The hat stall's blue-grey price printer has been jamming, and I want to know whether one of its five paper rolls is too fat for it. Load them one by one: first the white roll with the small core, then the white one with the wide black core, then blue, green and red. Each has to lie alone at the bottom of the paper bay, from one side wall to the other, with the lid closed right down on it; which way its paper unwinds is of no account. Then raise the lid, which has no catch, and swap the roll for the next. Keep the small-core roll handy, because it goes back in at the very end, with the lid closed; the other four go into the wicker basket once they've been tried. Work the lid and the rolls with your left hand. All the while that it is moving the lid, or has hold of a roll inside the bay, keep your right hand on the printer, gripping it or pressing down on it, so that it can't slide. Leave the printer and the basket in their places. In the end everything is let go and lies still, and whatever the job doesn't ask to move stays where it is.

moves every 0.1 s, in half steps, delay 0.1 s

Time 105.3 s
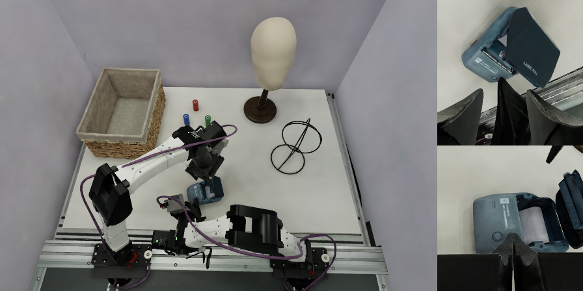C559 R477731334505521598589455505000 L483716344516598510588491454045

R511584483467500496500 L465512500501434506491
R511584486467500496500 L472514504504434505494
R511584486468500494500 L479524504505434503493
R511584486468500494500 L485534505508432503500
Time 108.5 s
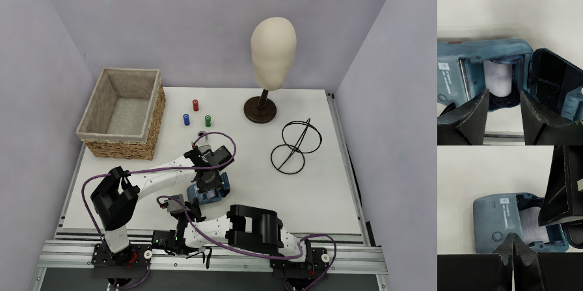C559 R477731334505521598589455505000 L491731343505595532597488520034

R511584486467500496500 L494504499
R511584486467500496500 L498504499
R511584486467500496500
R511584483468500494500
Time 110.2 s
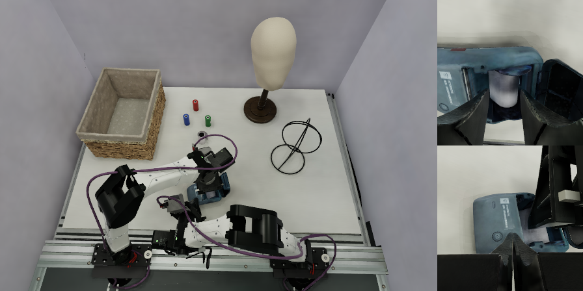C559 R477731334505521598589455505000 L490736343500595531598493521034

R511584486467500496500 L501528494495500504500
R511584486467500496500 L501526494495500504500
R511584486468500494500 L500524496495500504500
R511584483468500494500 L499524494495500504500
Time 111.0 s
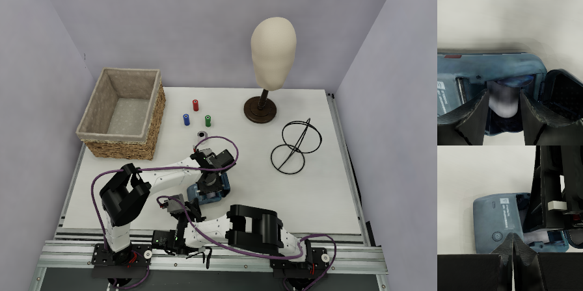C559 R477731334505521598589455505000 L490739343499596529597495522034

R511584486468500494500 L498504496
R511584486468500494500 L498502496
R511584486468500494500 L498502496
R511584486468500494500 L498502496
R511584486468500494500 L498504496
R511584486468500494500 L498502496
R511584486468500494500 L498502496
R511584486468500494500 L498502496
R511584486467500496500 L498502496
R511584486468500494500 L498502496
R511584486468500494500 L498502496
R511584483468500494500
R509584485468500494500
R511584486468500494500 L498502499499500502476
R511584486468500494500 L498502499499500502476
R511584486468500494500 L502498501502500501483
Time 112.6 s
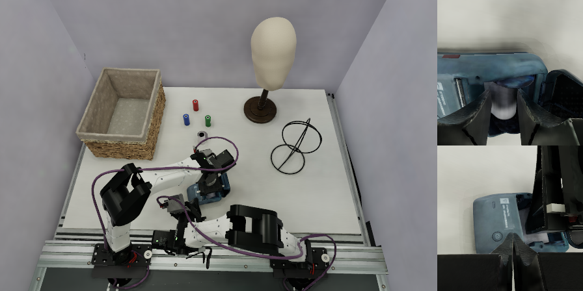C559 R477731334505521598589455505000 L490740343498596528597495522025

R511584486468500494500 L501496503503500499485
R511584486468500494500 L501496503503500499485
R511584486468500494500 L501496503502500501485
R511584486468500494500 L498466503
R511584486468500494500 L497436505
R511584486468500494500 L489398503
R511584486468500494500 L485366505
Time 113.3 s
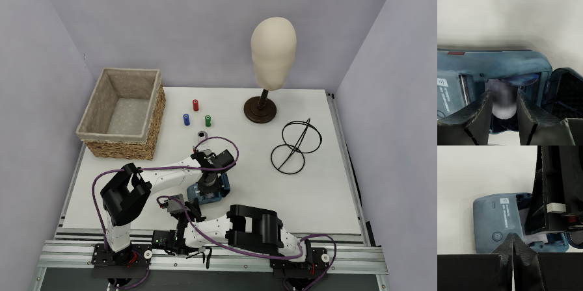C559 R477731334505521598589455505000 L489739342496596526598498522025

R511584486468500494500 L473358514503504495490
R511584486468500494500 L456356522499506494490
R511584486468500494500 L433388529498506496490
R511584486468500494500 L417422531497506498490
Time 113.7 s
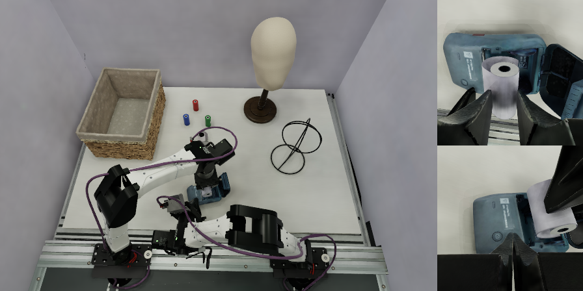C559 R477731334505521598589455505000 L485724344495597525598499522025

R511584486468500494500 L411462518498506499490
R511584486468500494500 L414484510501508498490
R511584486468500494500 L417506501504508498490
R511584486467500496500 L427512504509506494490
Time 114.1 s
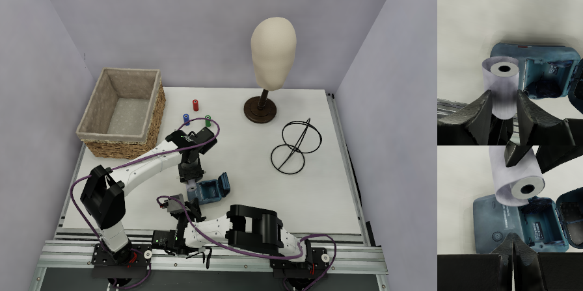C559 R477731334505521598589455505000 L468722345490598519597506522025

R511584486468500494500 L435514509514504490490
R511584486468500494500 L439510514517504487490
R509584485468500494500 L446516519520504487490
R511584486467500496500 L457520520521504489490
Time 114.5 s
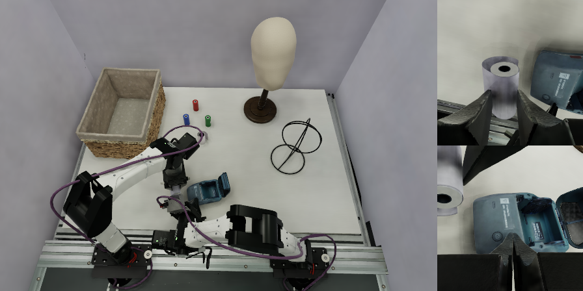C559 R477731334505521598589455505000 L455728342488598519597507523025

R511584486468500494500 L478512524521504489490
R511584486468500494500 L498514529519504488490
R509584485468500494500 L510512534519504488490
R511584486468500494500 L511514532518502490490
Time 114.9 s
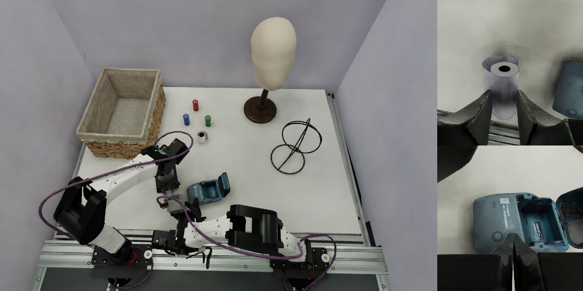C559 R477731334505521598589455505000 L451733341489597520597507522025

R511584486467500496500 L512512531515502491490
R511584486468500494500 L512508531515502491490
R511584486468500494500 L510508530514500492490
R509584485468500494500 L508508526513500494490
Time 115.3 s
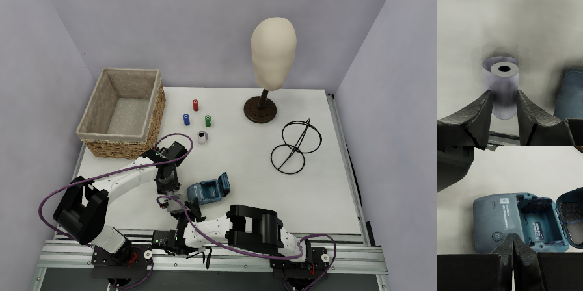C559 R477731334505521598589455505000 L451737342491597523598504521025

R511584486468500494500 L508510526510500495490
R509584485467500496500 L507512523510500495490
R511584486468500494500 L507510523510500495490
R511584486468500494500 L505504522510500495490
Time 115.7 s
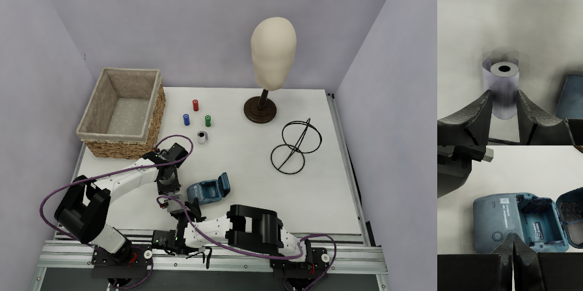C559 R477731334505521598589455505000 L451739342491597523598504521025

R511584486467500496500 L508496526510500495490
R511584486467500496500 L508494526510500495490
R509584485468500494500 L507492523509500496490
R511584483468500494500 L505492522509500496490
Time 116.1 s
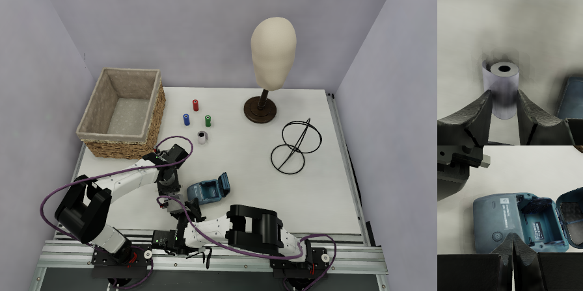C559 R477731334505521598589455505000 L451740342492597524598503521025

R511584483467500496500 L505492519508500495490
R511584486467500496500 L504494517507500497490
R511584486468500494500 L503494511
R511584486468500494500 L503494507
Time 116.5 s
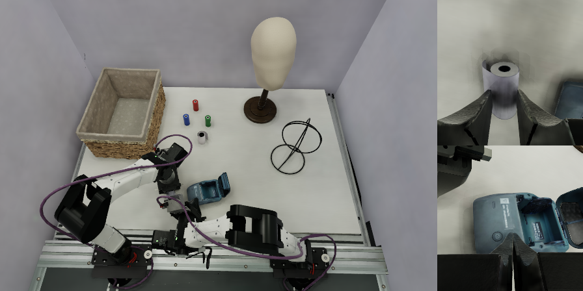C559 R477731334505521598589455505000 L452740344493596526598501522025

R511584486468500494500 L502494504
R511584486468500494500 L501494503
R511584486468500494500 L501494503
R511584486468500494500 L501494503
R511584486468500494500 L501494503
R511584486467500496500 L501494503
R511584486468500494500 L502494501
R511584486468500494500 L502496501
R509584485468500494500 L502496501
R511584486468500494500 L502496501
R511584486468500494500 L502496501
R511584486468500494500 L502496501
R511584486468500494500
